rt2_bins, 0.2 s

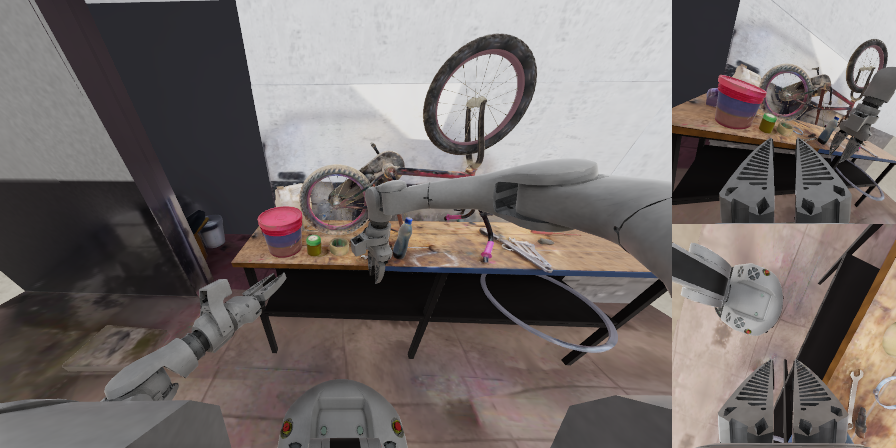R 418 -129 78, 2 -5 -100, 94 34 0, 34. L 326 216 169, 89 -42 -16, -33 -86 39, 40. Base. Camera -113 25 627, 86 0 -51, 0 -100 0

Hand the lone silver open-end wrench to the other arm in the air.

0 128 128 128 128 128 128 180 128 128 128 128 128 128 170 136 126 128
